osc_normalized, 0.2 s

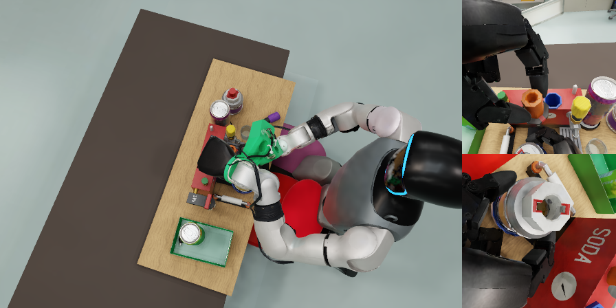R 296 40 71, -10 86 -50, 99 11 0, 63, tips -1 48 135, -4 122 128, -42 41 60. L 348 18 231, -11 -25 -96, -91 41 0, 21, tips 5 -71 129, 1 -101 125, -42 -41 59. Camera 259 236 1110, 9 -24 -97, -93 -36 0

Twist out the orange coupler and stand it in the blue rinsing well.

[0.000, 0.000, 0.000, 0.000, 0.000, 0.000, 0.59, 0.000, 0.000, 0.000, 0.000, 0.000, 0.000, 0.000, 0.000, 0.000, 0.233, -0.098, -0.051, 0.027, -0.031, -0.029, 1.00, 0.000, 0.000, 0.000, 0.000, 0.000, 0.000, 0.000, 0.000, 0.000]
